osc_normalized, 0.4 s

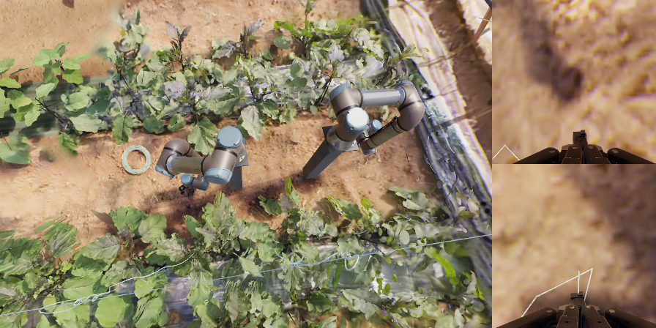R -1 -644 85, 4 -1 -100, 97 -25 4, 1. L -176 661 207, -1 -14 -99, -100 4 0, 0. Camera 475 -292 2102, -30 4 -95, 14 99 0

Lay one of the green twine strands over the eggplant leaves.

[-0.001, -0.009, -0.007, 0.215, -0.051, 0.000, 1.00, 0.000, 0.000, 0.000, 0.000, 0.000, 0.000, 0.99]
